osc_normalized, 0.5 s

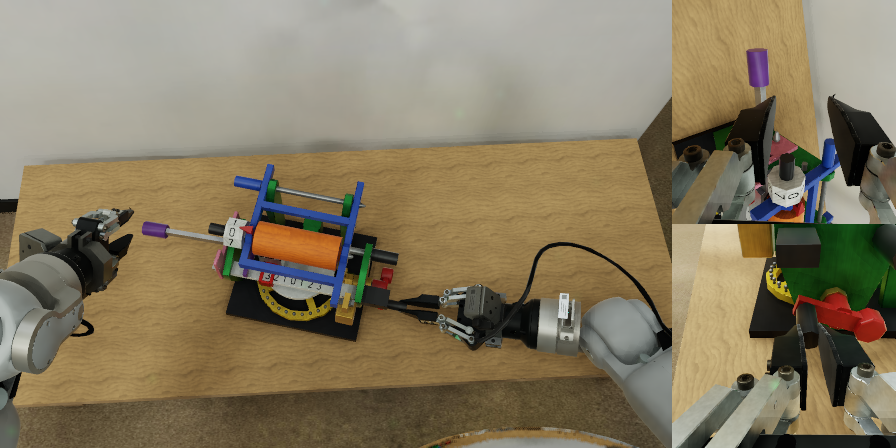R 407 -77 279, 26 93 -27, 96 -27 1, 14. L 498 299 425, 68 -18 -72, 69 -18 70, 36. Camera 129 45 1214, 41 -3 -91, -6 -100 0

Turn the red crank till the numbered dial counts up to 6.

[0.154, -0.044, 0.059, 0.000, 0.000, 0.000, 1.00, 0.000, 0.000, 0.000, 0.000, 0.000, 0.000, 0.26]
